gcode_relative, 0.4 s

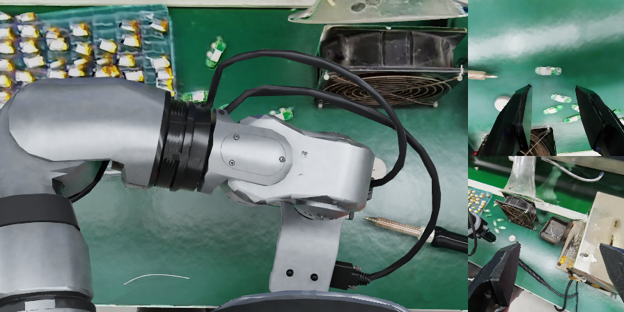R 165 -277 265, 72 34 -61, 39 -92 -5, 80. L 174 -22 34, -1 1 -100, 15 99 1, 43. Camera 109 39 753, 14 1 -99, 3 -100 0

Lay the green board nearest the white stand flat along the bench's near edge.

T2 G91 G1 X-3.9 Y-1.0 Z-2.7 A0.1 B-0.2 C-0.6 S42.8
